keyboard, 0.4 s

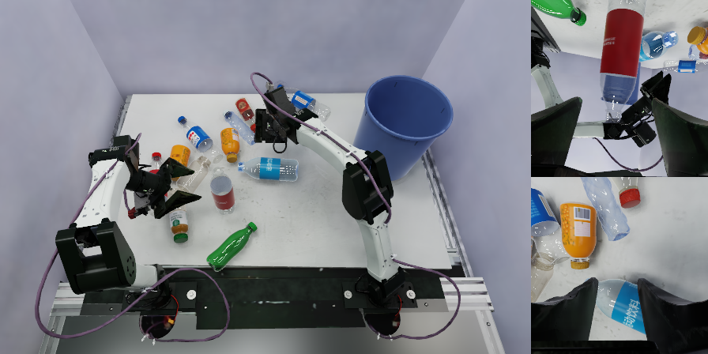R -5 831 640, -35 74 57, 94 28 21, 49. L -198 769 426, 66 74 13, -31 11 95, 85. Camera 951, 0 86 51, 100 0 0

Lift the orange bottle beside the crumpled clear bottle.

R> a42 f28 s9 e2 j7 L> d1 s4 k1 q2
